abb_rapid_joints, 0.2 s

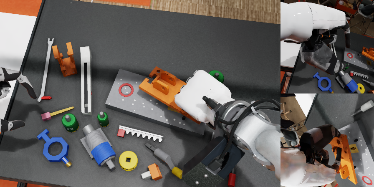R joints -78 -62 91 2 -29 -3 12, 359 -112 103, 18 -19 -97, 56 82 -5, 28, tips 11 81 183, 0 125 182, -11 82 116, -28 85 117, -46 87 119. L joints -11 50 28 8 -9 -20 -68, 279 189 216, -2 -76 -65, -95 22 -23, 41, tips 6 -72 186, -4 -132 182, -16 -84 118, -33 -83 117, -51 -87 118. Camera 93 -33 765, 40 6 -91, 14 -99 0
T_ROB_R: MoveAbsJ [-77.6,-62.1,90.5,2.4,-28.8,-3.0,12.3], vmax, fine, tool0;
T_ROB_R: g_MoveTo 27.6;
T_ROB_R: Set_thumb [10.7,81.3,183.3];
T_ROB_R: Set_index [-0.3,124.9,182.2];
T_ROB_R: Set_middle [-10.7,82.2,116.2];
T_ROB_R: Set_ring [-28.0,84.6,116.9];
T_ROB_R: Set_little [-46.0,86.9,118.8];
T_ROB_L: MoveAbsJ [-10.9,50.2,27.5,8.2,-9.0,-19.9,-67.9], vmax, fine, tool0;
T_ROB_L: g_MoveTo 40.7;
T_ROB_L: Set_thumb [6.2,-72.2,186.0];
T_ROB_L: Set_index [-4.0,-131.7,181.6];
T_ROB_L: Set_middle [-15.6,-83.6,117.9];
T_ROB_L: Set_ring [-33.0,-83.1,116.6];
T_ROB_L: Set_little [-50.8,-86.7,117.7];

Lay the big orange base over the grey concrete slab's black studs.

T_ROB_R: MoveAbsJ [-74.5,-62.0,93.3,9.3,-39.8,-9.0,-4.3], vmax, fine, tool0;
T_ROB_R: g_MoveTo 0.0;
T_ROB_R: Set_thumb [10.7,81.1,183.3];
T_ROB_R: Set_index [-0.3,124.7,182.2];
T_ROB_L: g_MoveTo 38.9;
T_ROB_L: Set_thumb [6.2,-71.7,186.1];
T_ROB_L: Set_index [-4.0,-131.8,181.7];
